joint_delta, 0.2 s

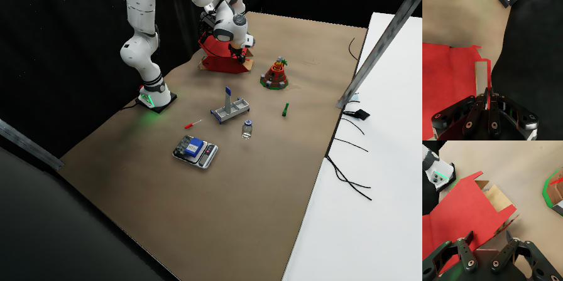R joints 17 23 41 -131 35 158 -47, 268 -5 111, -23 44 -87, 88 -29 -38, 86. L joints -13 -2 -67 -139 -50 130 29, -27 21 200, -55 -17 -82, -78 -24 58, 9. Camera 811 -1087 771, -37 48 -80, 84 54 -6

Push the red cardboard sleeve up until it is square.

R501505499497499507497499 L528525540505450426586491
